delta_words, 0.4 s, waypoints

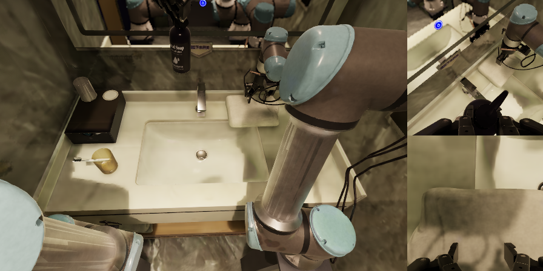R 260 668 701, 0 100 1, -100 0 -8, 66. L -57 265 573, 29 90 32, 73 0 -68, 28. Camera 763, 2 80 60, 100 -3 0

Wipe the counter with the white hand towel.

R right 1 down 15 tipaway 0 open 1 L right 0 tipaway 0 close 28
